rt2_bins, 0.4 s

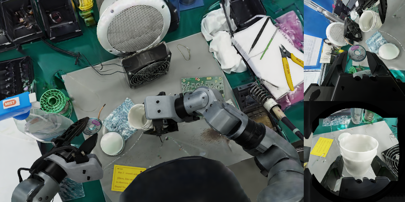R 244 1 63, 12 75 -65, 99 -17 -1, 59. L 242 129 138, 61 -66 -44, -62 -5 -78, 45. Camera 113 26 714, 25 -8 -96, -29 -96 0

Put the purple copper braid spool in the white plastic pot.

0 128 128 128 128 128 128 199 130 92 143 198 60 50 255
